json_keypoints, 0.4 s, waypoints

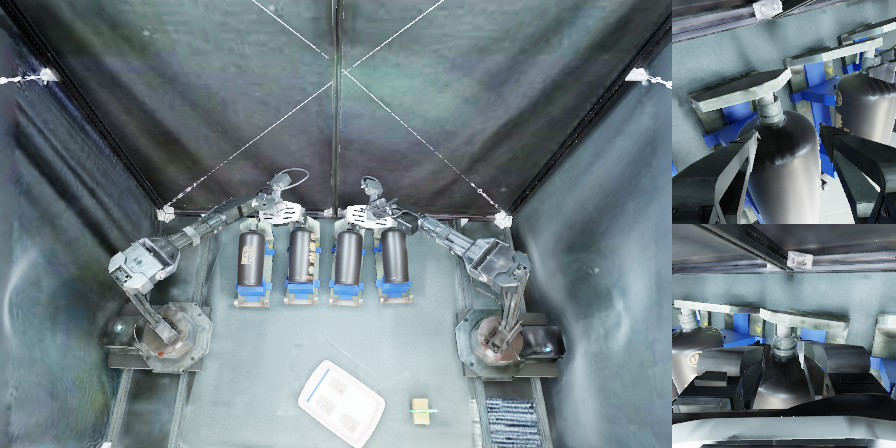R 332 -52 127, 19 46 -87, 8 -89 -45, 23. L 324 110 154, 15 -55 -83, -22 -83 51, 47. Camera -227 -1 1260, 45 0 -89, 2 -100 1
{"right": {"points": [309.4, -107.5, 230.8, 330.0, -33.1, 136.5, 333.5, -71.5, 116.9]}, "left": {"points": [306.5, 175.4, 253.1, 316.9, 82.1, 171.1, 331.4, 137.8, 136.9]}}

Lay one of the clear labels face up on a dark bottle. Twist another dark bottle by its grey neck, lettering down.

{"right": {"points": [309.5, -107.4, 230.9, 330.4, -38.1, 133.9, 333.0, -66.4, 119.4]}, "left": {"points": [311.4, 172.6, 251.6, 326.2, 78.2, 171.5, 336.5, 135.0, 135.3]}}
